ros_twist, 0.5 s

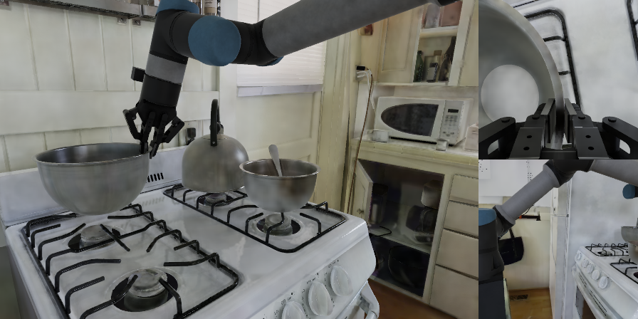R 874 -100 183, 28 9 -96, -47 -86 -22, 8. Camera 392 366 315, 47 -85 -23, -88 -48 0

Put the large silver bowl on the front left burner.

twist: {linear: {x: -0.001, y: 0.000, z: 0.001}, angular: {x: 0.00, y: 0.00, z: 0.00}}
gripper: {position: 0.000}
